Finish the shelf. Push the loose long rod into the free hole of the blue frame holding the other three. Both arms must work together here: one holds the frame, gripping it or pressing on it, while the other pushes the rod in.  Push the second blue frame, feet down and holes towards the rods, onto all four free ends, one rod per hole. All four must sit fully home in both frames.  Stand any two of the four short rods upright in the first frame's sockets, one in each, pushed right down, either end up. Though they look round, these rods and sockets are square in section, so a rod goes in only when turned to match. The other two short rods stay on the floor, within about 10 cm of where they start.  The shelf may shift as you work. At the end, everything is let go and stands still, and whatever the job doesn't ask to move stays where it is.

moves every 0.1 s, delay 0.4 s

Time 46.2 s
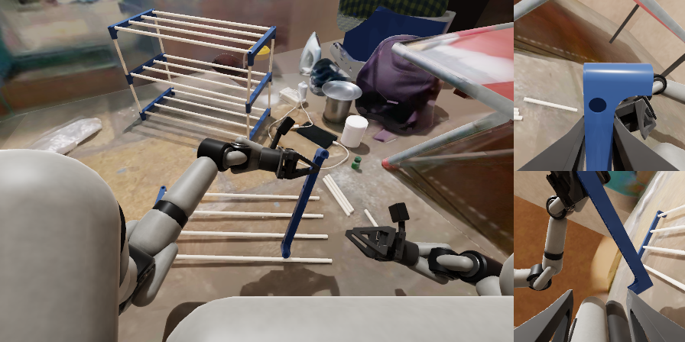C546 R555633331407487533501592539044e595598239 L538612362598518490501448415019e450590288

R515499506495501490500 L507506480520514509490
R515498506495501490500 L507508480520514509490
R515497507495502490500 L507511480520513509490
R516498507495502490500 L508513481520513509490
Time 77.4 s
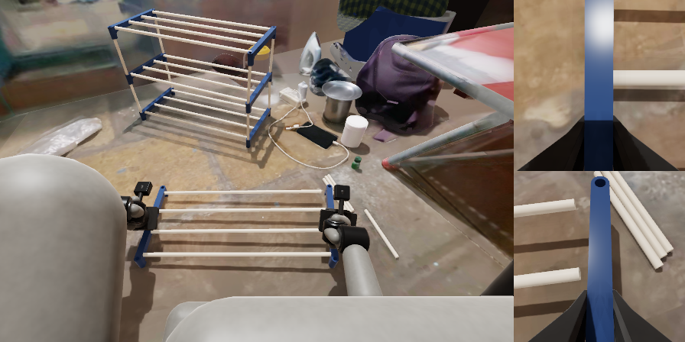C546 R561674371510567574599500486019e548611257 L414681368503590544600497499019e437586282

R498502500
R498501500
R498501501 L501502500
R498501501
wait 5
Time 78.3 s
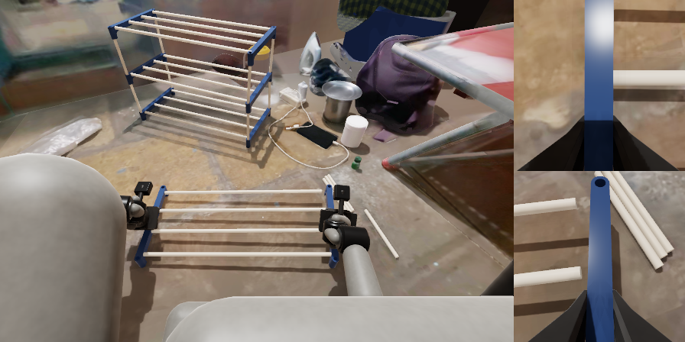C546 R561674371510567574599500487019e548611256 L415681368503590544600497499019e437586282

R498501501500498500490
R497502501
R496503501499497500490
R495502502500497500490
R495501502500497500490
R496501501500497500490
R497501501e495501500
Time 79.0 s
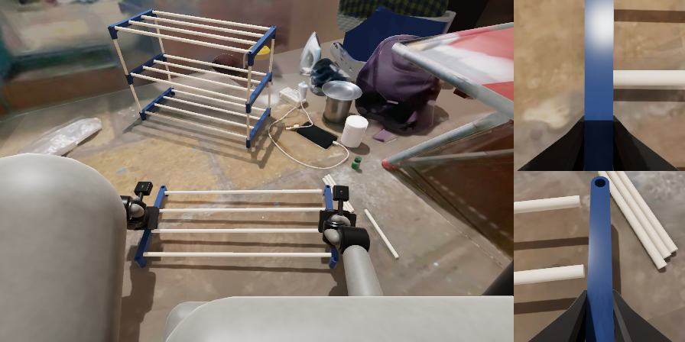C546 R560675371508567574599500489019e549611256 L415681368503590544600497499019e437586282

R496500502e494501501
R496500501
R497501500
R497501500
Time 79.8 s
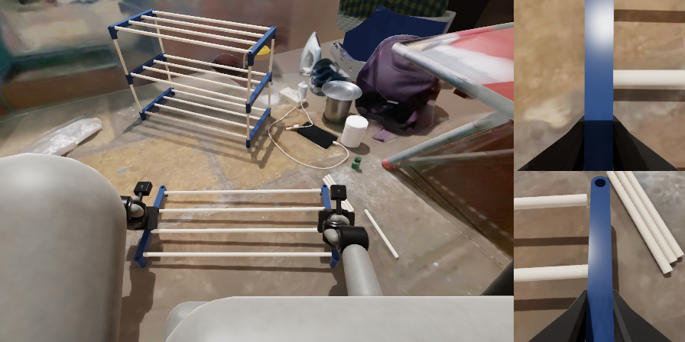C546 R559675371506567574600499493019e548611257 L414681368503590544600497499019e437586282

R498501500
R498501500
R498501500
R498501500
R498501500
R498501500
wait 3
R500501501
Re504501501 Le499502498
R502500501500502500490
R505500501500503499490
R506500501500503498490e502501502 L502499502e499501499
R507499501500504498490 L501499502
R505499502500502498490 L501499502
R502500501500499498490
R501500501500498498490
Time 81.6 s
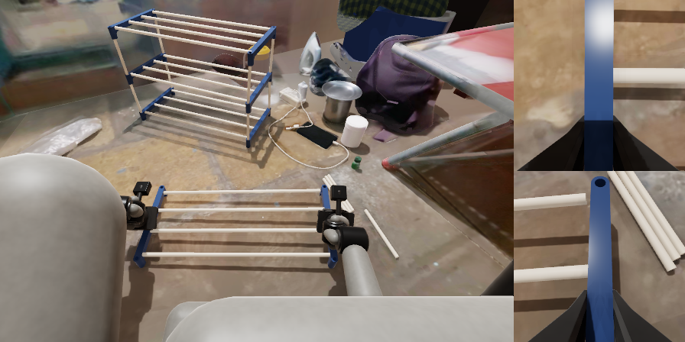C546 R558675371505567574600501492019e548611257 L414681368503589545600497499019e437586282

R500501501500497498490 L502501500
hold
R500500501e497501501
Re496501500 L502501500
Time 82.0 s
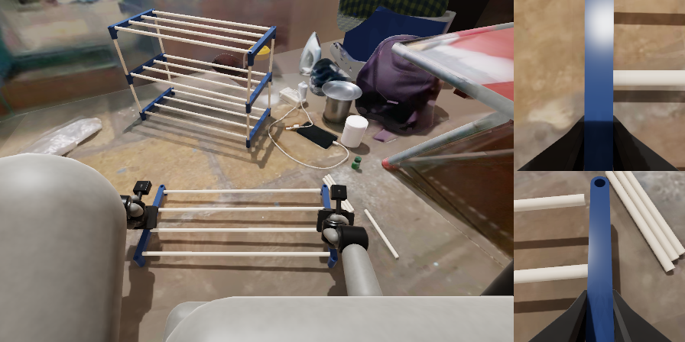C546 R558675371506567574600501491019e549611257 L414681369503589545600498499019e437586282

L502501500
R502501500 L503501501
R502501500 L503501501
R502501500 L503501501
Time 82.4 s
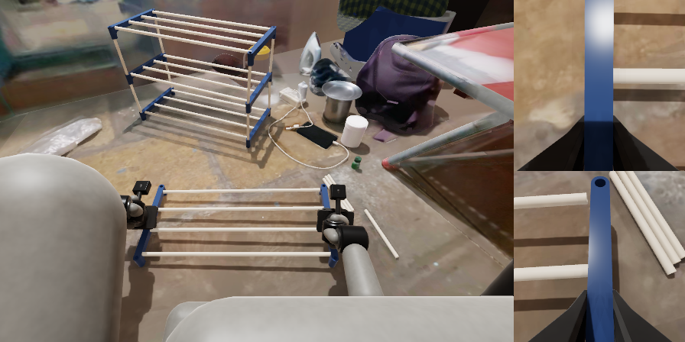C546 R558674372505567574600500493019e549611257 L413680369502589545600498500019e437586282

R502501500 L503501501
R502501500 L503501501
R502501500 L503502501
R502501500 L503502500
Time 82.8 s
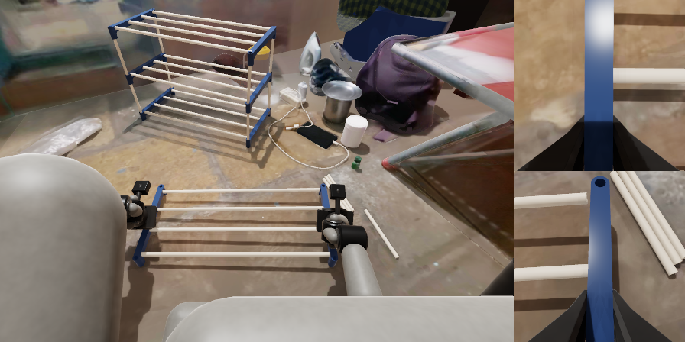C546 R558674372505567574600500494019e548611257 L413680369502589545600498500019e436586282

L502502499
L501501500
hold
hold
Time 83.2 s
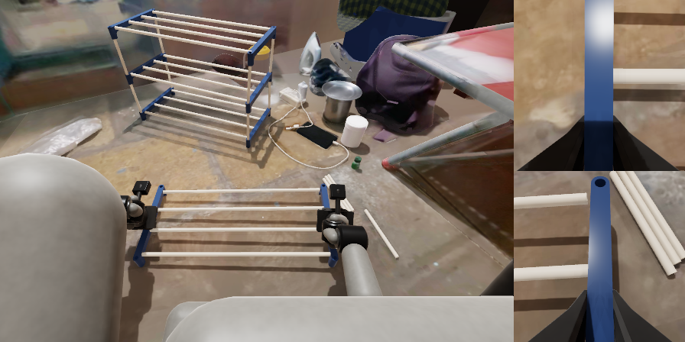C546 R558674372505567574600500494019e548611257 L413681369502589545600497500019e436586282

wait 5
R501500500
R502500500500502500490
R502501500e502501501 Le500501499
R502501500
R502501499499502500490
R502501500 L499501499
R502501500 L498501499
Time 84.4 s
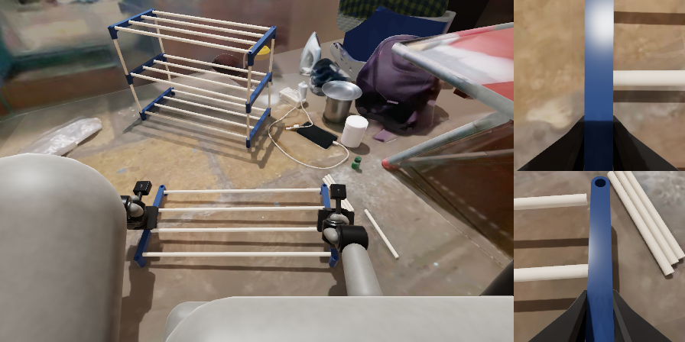C546 R559674372506567574600499492019e548611257 L414681369503589545600497499019e437586282

L497502499
R501502499 L496503498
R501502499 L497503497
L497502498
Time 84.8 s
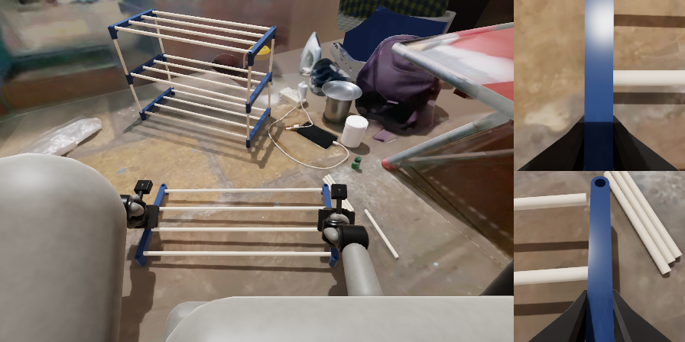C546 R559674372507567574600499491019e549611257 L415680370504589546600497498019e437586282

L497501499
L496501499
L496501499
L496501499
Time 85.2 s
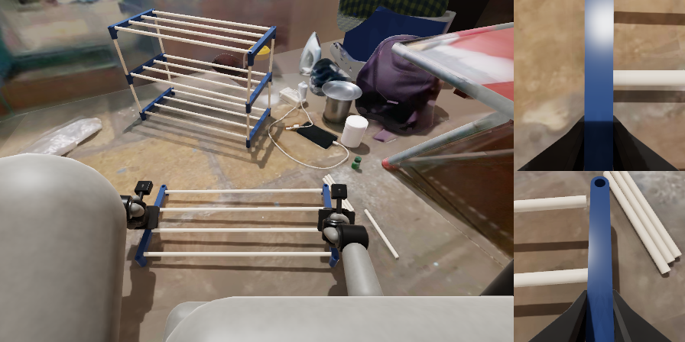C546 R559674372507567573600499491019e549611257 L415681369504589545600497498019e437586282

L497501498
L496501498
L497501499
L497502498
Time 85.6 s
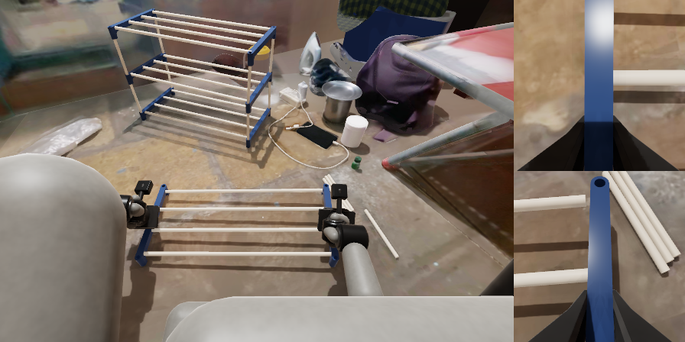C546 R559674372508568573600499491019e549611257 L415681369504589545600497498019e437586282

L497502498
R501500499 L497502498
L497502498
R501500499 L497502499
R500499499 L497501499
hold
R499499499501499500490 L498499501
R498500499 L498499502
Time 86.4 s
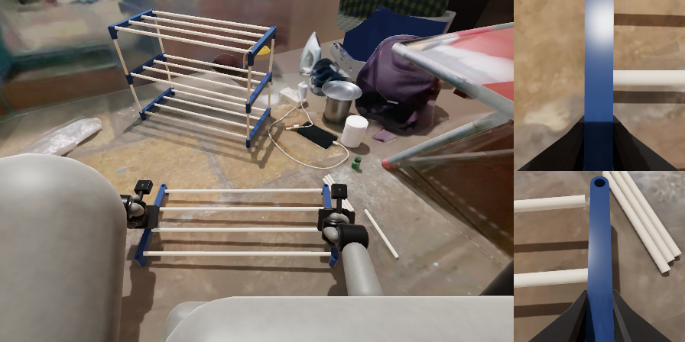C546 R559674372507568573600500490019e549611257 L415680369503589545600497498019e437586282

R498500499 L498499502
R498501499 L498500500
R498501499 L498501500
R498501499 L498500501
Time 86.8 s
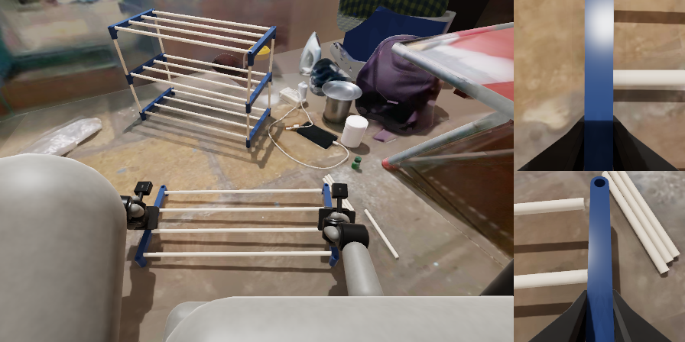C546 R559674372507568573600500490019e549611257 L415681369503589545600497499019e437586282

R498501499 L498500500
R498501499
R498501499 L498499501
R498501500 L498499501
R498501500 L498500501
L498500501
hold
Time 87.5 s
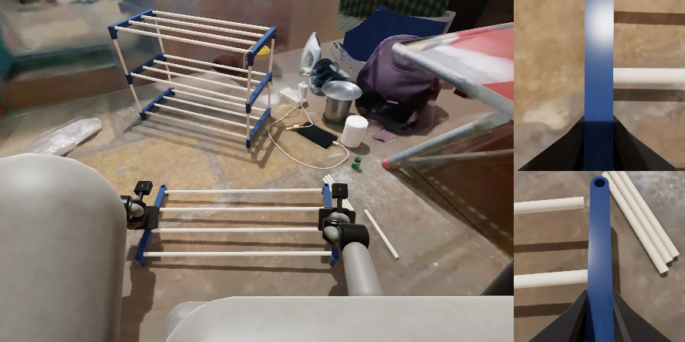C546 R559673372507568573600500490019e549611257 L415681369503589545600497499019e437586282

hold
hold
hold
hold
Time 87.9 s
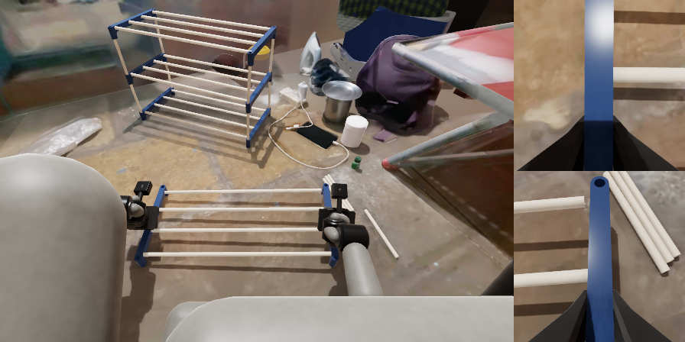C546 R559673372507567573600500491019e549611257 L414681369503589545600497499019e437586282

R499501500
R498501500500499500490
R497501500500498500490
R496501500500497500490
R496501500500497500490
R495501500
R496500501500498500490
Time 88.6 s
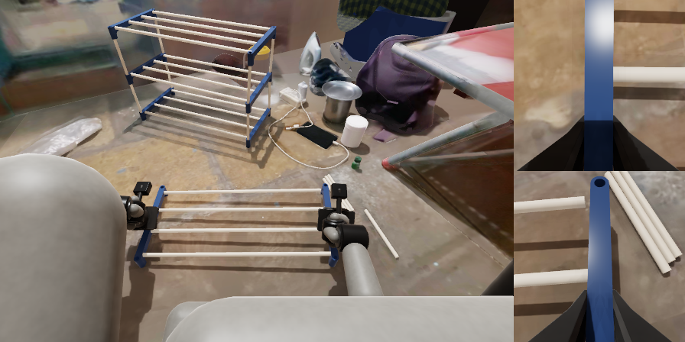C546 R559674371507567574600500491019e549611257 L414681368503589545600497499019e437586282

R495500501
R496501501
R496501501
R496500501
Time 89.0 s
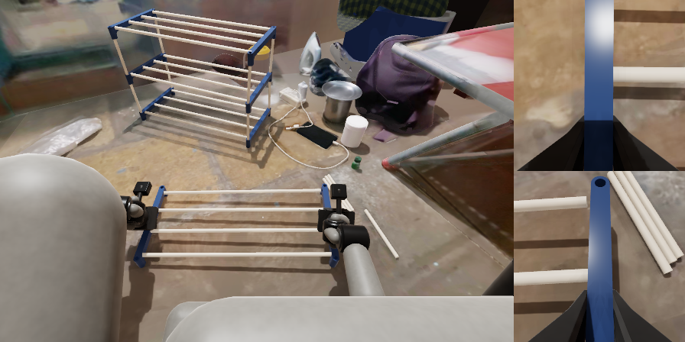C546 R558674371505567574600499493019e550611256 L414681368503590545600497499019e437586282

R496500501
R496501501
R496501501
R496501501
R496500501
R496500501
R496501501
R496501501
R496500501
R496500501
R496501501
R497501500
R498500500500500501490
R499500500500501501490
R500501499500502501490
R500501499e498501501 Le499501499
R501501499500502500490
R502501499500503500490
R502501499
R502502499
R502502499
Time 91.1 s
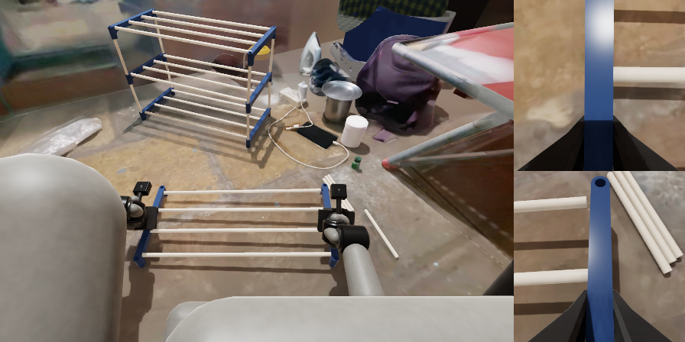C546 R558673371506567574600500492019e549611256 L414681368503589545600497499019e437586282

R502502499
R502501499
R502502499
R501502499
R502501500
hold
hold
R501501500
R501501500
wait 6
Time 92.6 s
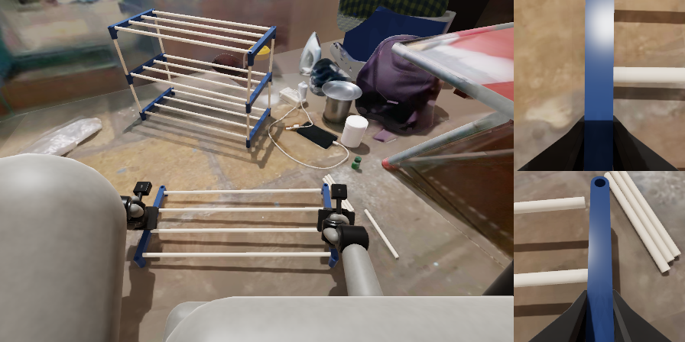C546 R559673371507567574600500491019e549611256 L414681368503589545600497499019e437586282

hold
R501502500
R501503500
R500504500
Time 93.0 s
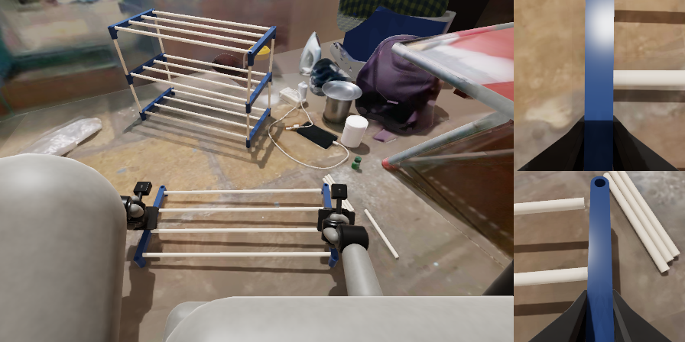C546 R559673371508567574600500490019e549611256 L414681368503589545600497499019e437586282

R499504500499499500490
R498503500499498500490
R497501501500497500490
R497502501e497501500
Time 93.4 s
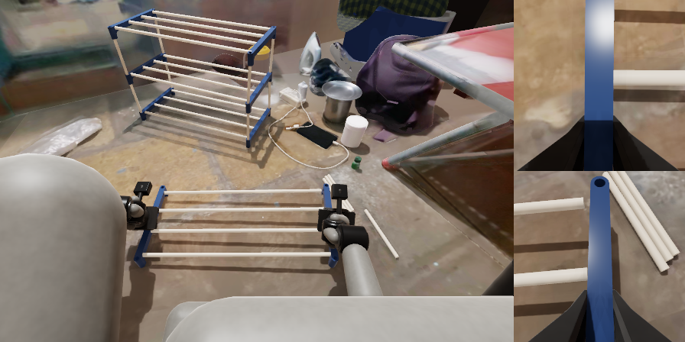C546 R559674371508567574599500490019e549611256 L414681368503589545600497499019e437586282

R497502500e496501499
R499502500
R499502499
R499502499
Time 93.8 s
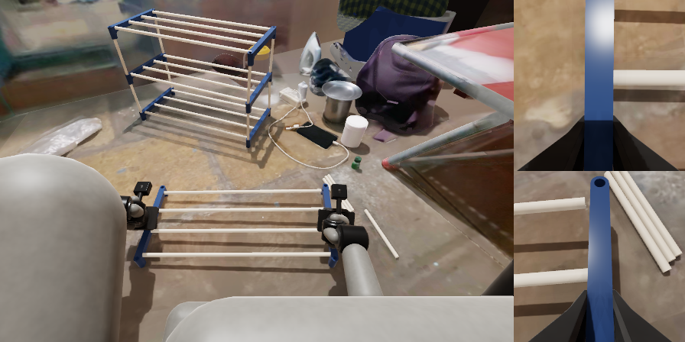C546 R558674371506567574600500491019e549611257 L414681368503589545600497499019e437586282

R499502499
R499503499
R499503498
R499502499
